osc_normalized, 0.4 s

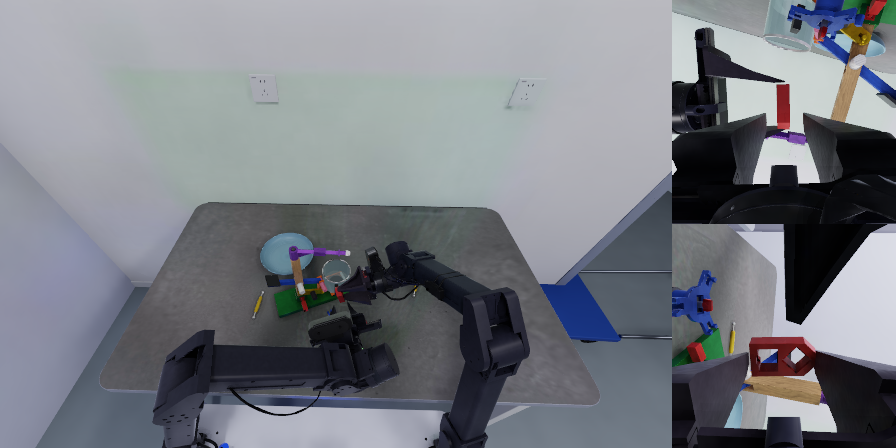R 313 -51 197, -18 96 -23, -9 21 97, 51. L 266 -48 202, 96 13 -24, -18 96 -22, 31. Camera -75 -39 849, 70 1 -71, 2 -100 0

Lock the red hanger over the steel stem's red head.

[-0.004, 0.000, 0.000, 0.012, -0.003, 0.002, 0.80, 0.122, 0.013, -0.022, -0.027, 0.028, -0.001, 0.28]
